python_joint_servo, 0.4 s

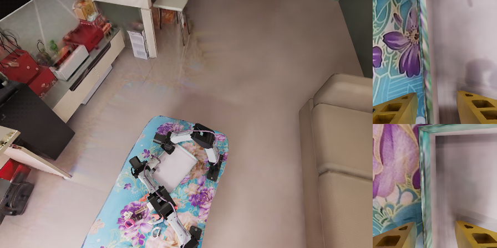R joints 4 106 65 -38 8 113, 364 -248 23, 20 -13 -97, -92 32 -23, 34. L joints -31 136 108 -42 25 78, 419 -84 24, 5 -52 -85, -91 33 -25, 36. Camera 32 241 1269, 19 -50 -84, -94 -35 0
right.servo_j([0.071, 1.851, 1.132, -0.656, 0.145, 1.967])
right.gripper.move(0.034)
left.servo_j([-0.547, 2.379, 1.886, -0.731, 0.433, 1.361])
left.gripper.move(0.036)

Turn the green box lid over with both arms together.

right.servo_j([0.058, 1.901, 1.221, -0.743, 0.097, 1.960])
right.gripper.move(0.032)
left.servo_j([-0.573, 2.466, 2.097, -0.953, 0.304, 1.328])
left.gripper.move(0.033)
